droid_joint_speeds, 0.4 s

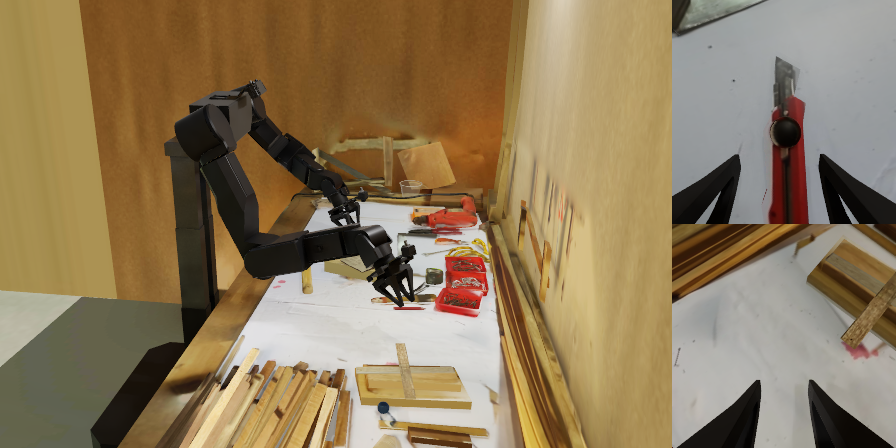R joints -28 9 -12 -78 7 -26 66, 544 -421 106, 53 -45 -72, -64 -76 0, 37. L joints 20 -52 -57 115 49 32 -52, 359 230 39, 45 -17 -88, -35 -94 0, 60. Camera 539 -1823 807, -11 93 -34, 99 12 0

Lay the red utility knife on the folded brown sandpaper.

[0.00, 0.00, 0.00, 0.00, 0.00, 0.00, 0.00, 0.62, -0.02, 0.02, 0.00, -0.06, 0.00, -0.03, 0.04, 0.40]
